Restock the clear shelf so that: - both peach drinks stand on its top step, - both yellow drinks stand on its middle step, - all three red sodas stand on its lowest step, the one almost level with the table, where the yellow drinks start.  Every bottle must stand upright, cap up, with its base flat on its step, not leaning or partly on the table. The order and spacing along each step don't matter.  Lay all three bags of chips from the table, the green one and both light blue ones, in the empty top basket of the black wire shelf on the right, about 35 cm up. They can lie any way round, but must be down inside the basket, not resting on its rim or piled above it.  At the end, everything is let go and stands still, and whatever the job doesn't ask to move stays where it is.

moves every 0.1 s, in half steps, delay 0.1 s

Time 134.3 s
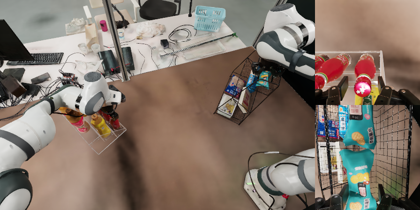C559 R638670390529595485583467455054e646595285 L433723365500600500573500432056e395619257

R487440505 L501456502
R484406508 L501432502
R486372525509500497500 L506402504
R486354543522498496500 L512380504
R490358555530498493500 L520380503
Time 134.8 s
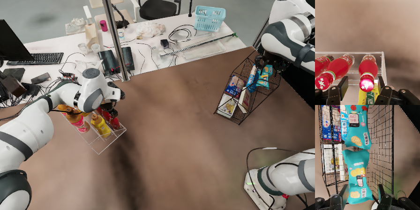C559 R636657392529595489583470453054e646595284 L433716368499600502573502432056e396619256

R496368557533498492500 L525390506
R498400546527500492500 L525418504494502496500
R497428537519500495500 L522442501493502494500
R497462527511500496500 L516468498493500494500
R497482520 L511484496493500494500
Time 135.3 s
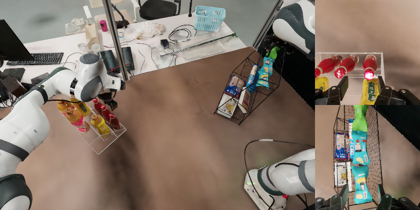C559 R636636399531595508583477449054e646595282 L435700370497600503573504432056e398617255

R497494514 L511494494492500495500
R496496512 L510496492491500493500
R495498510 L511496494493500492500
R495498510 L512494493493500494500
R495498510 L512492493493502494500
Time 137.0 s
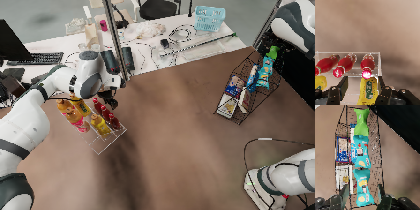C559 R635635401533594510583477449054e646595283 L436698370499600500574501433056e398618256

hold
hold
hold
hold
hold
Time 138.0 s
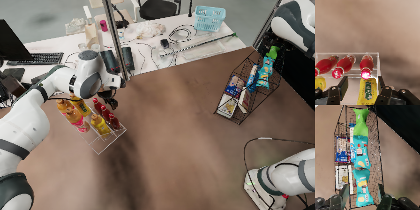C559 R636635402533594509582476448054e645595284 L437698369500600500573500432056e398618256

hold
hold
hold
hold
hold
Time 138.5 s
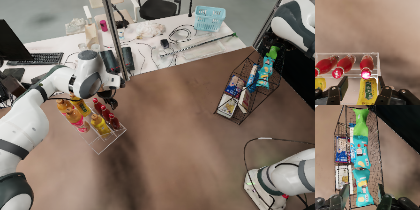C559 R636635402533594509582476448054e645595284 L437698369500600500573500432056e398618256

hold
hold
hold
hold
hold
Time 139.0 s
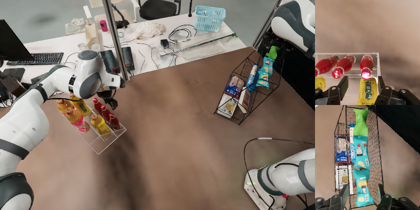C559 R636635402533594509582476448054e645595284 L437698369500600500573500432056e398618256

hold
hold
hold
hold
hold
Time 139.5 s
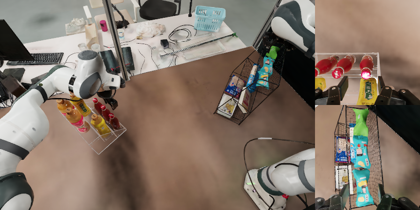C559 R636635402533594509582476448054e645595284 L437698369500600500573500432056e397618256

done
